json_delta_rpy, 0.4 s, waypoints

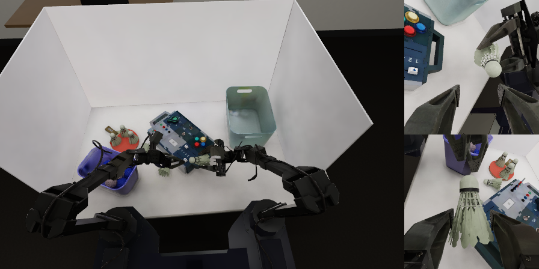R 233 -42 222, 17 85 -49, 96 -3 27, 50. L 223 50 245, 15 -85 -50, -60 -48 64, 49. Camera -186 -22 1054, 55 -3 -83, -6 -100 0

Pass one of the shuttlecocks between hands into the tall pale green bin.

{"right": {"position": {"x": 89.5, "y": -119.6, "z": 23.3}, "rotation": {"roll": -22.3, "pitch": 5.0, "yaw": -3.5}, "grip": 0.40}, "left": {"position": {"x": 65.7, "y": 127.0, "z": -8.4}, "rotation": {"roll": 15.6, "pitch": 3.2, "yaw": 1.4}, "grip": 0.85}}
